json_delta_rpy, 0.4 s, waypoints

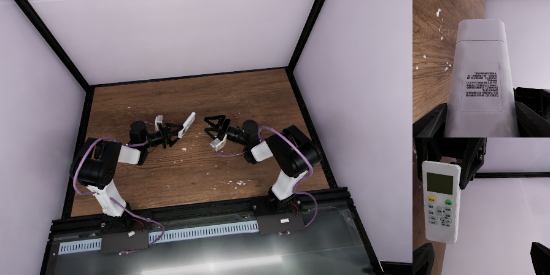R 321 -61 164, 49 87 0, 0 0 100, 84. L 337 58 109, 32 -93 -19, 6 -18 98, 53. Camera -145 -25 921, 48 -3 -88, -11 -99 -2

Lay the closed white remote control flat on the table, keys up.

{"right": {"position": {"x": 0.7, "y": -4.4, "z": -2.8}, "rotation": {"roll": -0.2, "pitch": 1.2, "yaw": -0.3}, "grip": 0.88}, "left": {"position": {"x": -9.6, "y": -15.5, "z": 40.8}, "rotation": {"roll": -8.9, "pitch": -0.4, "yaw": -5.5}, "grip": 0.12}}
